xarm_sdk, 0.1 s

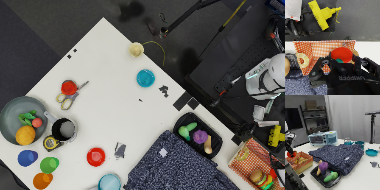R 284 297 135, 0 16 -99, -1 99 16, 75. Camera 551 -309 1215, -10 -9 -99, -67 74 0
arm.set_servo_cartesian([283.7, 297.2, 134.9, 170.6, -0.1, -179.2])
arm.set_gripper_position(718)

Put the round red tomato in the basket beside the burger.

arm.set_servo_cartesian([283.7, 299.6, 93.0, 170.7, -0.1, -179.6])
arm.set_gripper_position(343)
